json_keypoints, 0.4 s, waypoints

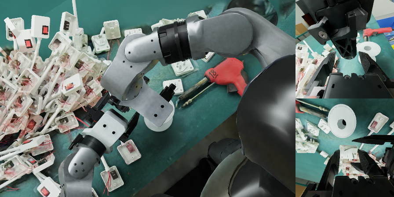R 274 48 103, 11 -11 -99, -25 96 -14, 43. L 272 65 102, 36 -90 -26, -91 -27 -31, 58. Camera 63 165 770, 27 -20 -94, -62 -78 -1
{"right": {"points": [260.8, 62.2, 221.2, 281.5, 18.2, 107.0, 265.6, 78.6, 98.3]}, "left": {"points": [229.1, 172.6, 133.2, 236.2, 54.2, 90.1, 307.5, 75.6, 114.0]}}

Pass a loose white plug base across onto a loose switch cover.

{"right": {"points": [259.8, 62.2, 221.1, 280.6, 21.5, 106.6, 266.5, 75.3, 98.7]}, "left": {"points": [228.9, 172.6, 132.0, 243.0, 56.8, 90.6, 298.3, 72.7, 109.4]}}
